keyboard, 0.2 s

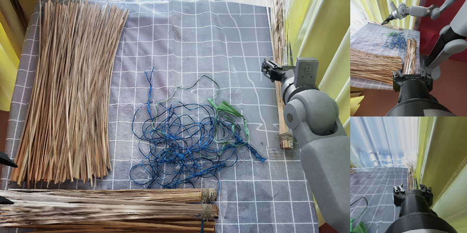R 274 957 640, 3 56 83, 100 1 -4, 76. L -308 815 260, 58 81 -5, 11 -14 -98, 76. Camera 995, 0 90 44, 100 0 0

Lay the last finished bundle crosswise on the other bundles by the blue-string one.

R> d1 f14 w4 x3
